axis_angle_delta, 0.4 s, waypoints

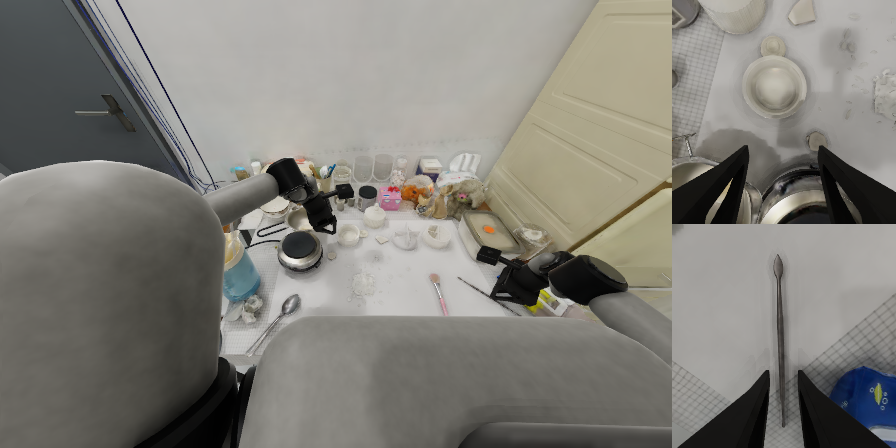R 303 -374 29, 11 11 -99, 72 -70 0, 23. L 486 78 99, 11 -40 -91, -96 -27 0, 58. Base. Camera 61 59 542, 69 0 -72, 1 -100 0

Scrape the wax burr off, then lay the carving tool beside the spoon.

right position: 0.1 0.2 0.2; rotation: -0.29 -0.38 0.88 0.5; gripper: 2.4
left position: 0.0 0.0 0.0; rotation: -0.13 0.24 0.96 0.1; gripper: 6.0
